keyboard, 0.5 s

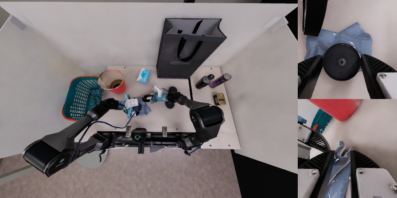R -36 637 196, -90 42 10, 39 67 63, 29. L -93 637 122, 51 86 9, 16 1 -99, 72. Camera 690, 0 96 28, 100 0 0

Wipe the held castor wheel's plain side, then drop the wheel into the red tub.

R> x2 L> d2 f1 s17 x17
